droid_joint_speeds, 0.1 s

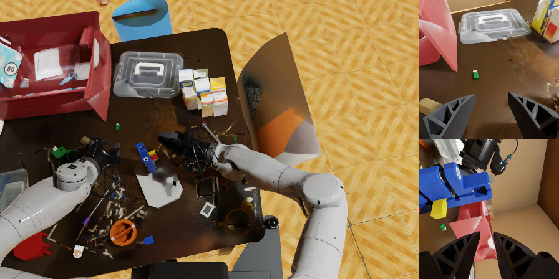R joints -23 -65 -22 -72 -11 -20 -33, 492 130 185, 32 95 0, 22 -7 97, 19. L joints 12 -12 21 -106 -90 8 18, 493 322 114, 73 -14 -67, -20 -98 -2, 51. Camera 69 -40 1194, 38 2 -92, 1 -100 -1

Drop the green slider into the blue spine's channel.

[0.00, 0.00, 0.00, 0.00, 0.00, 0.00, 0.00, 0.79, 0.16, -0.79, 0.08, 0.86, -0.68, -0.27, 0.32, 0.43]
